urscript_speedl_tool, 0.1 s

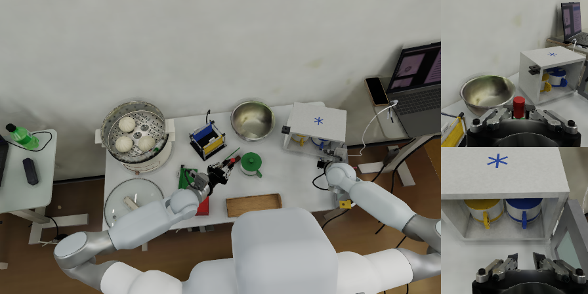R 435 1246 525, 14 82 56, 97 -1 -23, 24. L 23 1123 475, 56 42 71, 78 0 -62, 18. Camera 1409, -2 90 43, 100 2 0

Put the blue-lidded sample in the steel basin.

speedl(in_tool([0.103, 0.029, 0.180, -0.03, 0.00, -0.02]), a=5) # right
rq_move(146) # right
speedl(in_tool([0.000, 0.000, 0.000, 0.00, 0.00, 0.00]), a=5) # left
rq_move(255) # left
